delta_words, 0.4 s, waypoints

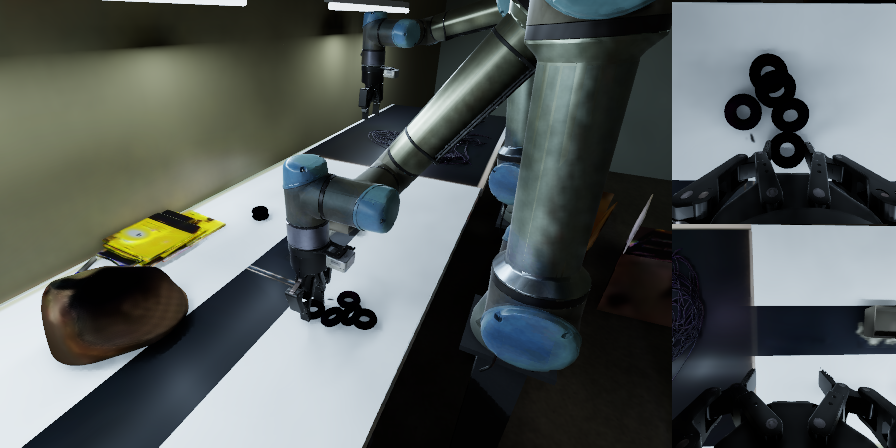R 124 304 1296, 0 100 0, -48 0 -88, 88. L -48 523 557, 0 100 0, -47 0 -88, 49. Camera 536, 0 50 87, 100 0 0

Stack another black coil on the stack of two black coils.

R right 0 tipaway 0 open 1 L left 3 up 47 away 6 close 19
